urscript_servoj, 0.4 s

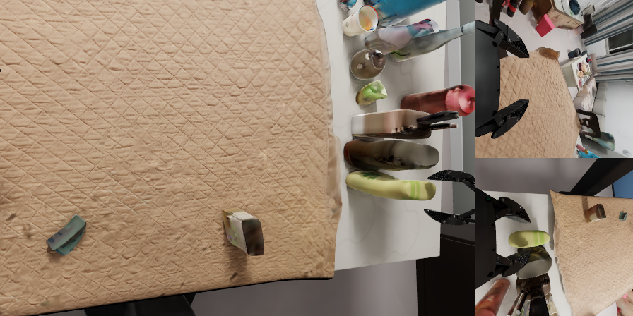R joints 56 -63 -50 -80 -7 -29 84, 203 -579 224, 5 37 -93, 99 -10 1, 73. L joints 10 23 19 -108 0 37 -40, 477 389 159, 77 -26 -59, -37 -92 -8, 105. Camera 304 187 851, -2 -38 -93, 1 -93 38
servoj([0.9828, -1.0966, -0.8756, -1.3950, -0.1296, -0.5125, 1.4597]) # right
rq_move(78) # right
servoj([0.1687, 0.4084, 0.3261, -1.8821, -0.0010, 0.6377, -0.7045]) # left
rq_move(0) # left

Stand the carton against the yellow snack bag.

servoj([0.9766, -1.0787, -0.8646, -1.4873, -0.1836, -0.4950, 1.4987]) # right
rq_move(32) # right
servoj([0.1693, 0.4096, 0.3254, -1.8821, 0.0006, 0.6377, -0.7030]) # left
